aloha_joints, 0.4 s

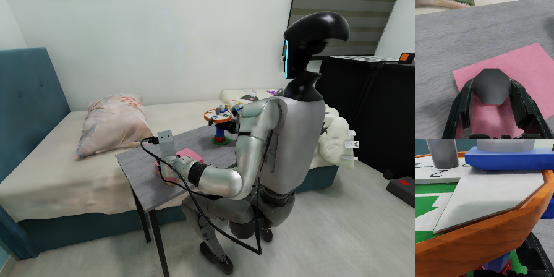R joints -47 -52 79 -4 55 -22 -34, 358 -28 183, 89 45 -5, 45 -89 0, 40. L joints 14 34 22 -4 -27 20 -42, 262 293 159, 83 -29 -47, -32 -95 1, 42. Camera -272 501 563, 70 -51 -49, -59 -81 0
[0.252, 0.587, 0.392, -0.076, -0.478, 0.348, -0.726, 0.53, -0.821, -0.912, 1.387, -0.064, 0.957, -0.382, -0.586, 0.50]

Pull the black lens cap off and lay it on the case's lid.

[0.235, 0.582, 0.379, -0.032, -0.466, 0.316, -0.743, 0.00, -0.821, -0.912, 1.387, -0.064, 0.957, -0.382, -0.586, 0.00]
